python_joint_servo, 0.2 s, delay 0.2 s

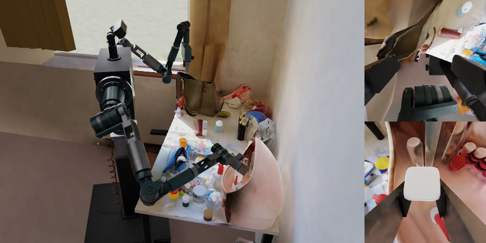R joints -65 31 66 -103 68 60 -7, 570 -398 189, 55 33 -77, 51 -86 -1, 29. L joints -137 -88 102 -115 -32 158 -38, 423 404 378, -1 -2 -100, 1 -100 2, 80. Camera 149 -1369 1162, 11 82 -56, 99 -14 0
right.servo_j([-1.136, 0.547, 1.148, -1.796, 1.191, 1.050, -0.129])
right.gripper.move(0.029)
left.servo_j([-2.388, -1.544, 1.788, -2.006, -0.561, 2.755, -0.667])
left.gripper.move(0.080)

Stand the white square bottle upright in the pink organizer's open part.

right.servo_j([-1.135, 0.551, 1.149, -1.792, 1.189, 1.054, -0.135])
right.gripper.move(0.025)
